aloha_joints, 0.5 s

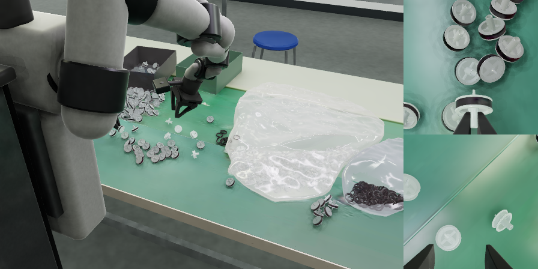R joints -66 5 -92 -36 7 -35 -44, 494 2 74, -7 42 -90, 67 69 27, 32. L joints -43 61 -71 -94 10 -14 -41, 373 141 55, 0 -63 -78, -97 19 -15, 4. Camera -441 -506 692, 76 34 -55, 41 -91 0
[-0.744, 1.068, -1.237, -1.641, 0.171, -0.240, -0.724, 0.05, -1.149, 0.080, -1.611, -0.620, 0.114, -0.610, -0.761, 0.35]

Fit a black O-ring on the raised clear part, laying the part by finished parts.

[-0.860, 1.023, -1.354, -1.749, 0.034, 0.093, -0.750, 0.00, -1.159, -0.026, -1.649, -0.574, -0.133, -0.566, -0.750, 0.37]
